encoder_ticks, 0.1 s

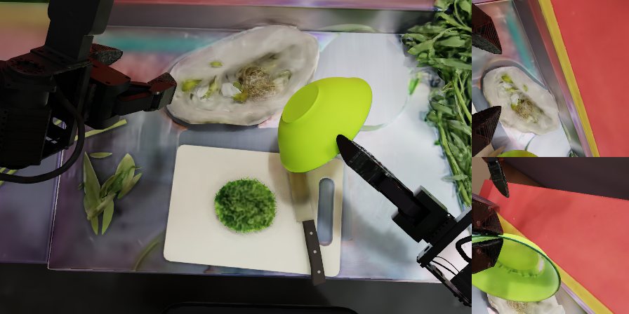R joints -21 -64 80 -118 -107 -31 19, 385 -74 212, 70 71 -6, 27 -34 -90, 5. L joints -32 63 -24 -124 104 63 41, 469 204 267, 58 -27 -77, -43 -90 0, 69. Camera 172 71 890, 27 1 -96, 3 -100 0
1814,1319,2953,700,836,1698,2263,5,1687,2762,1775,638,3228,2765,2512,69

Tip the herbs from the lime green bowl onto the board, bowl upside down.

1836,1354,2932,713,756,1648,2270,0,1687,2762,1775,638,3228,2765,2512,70
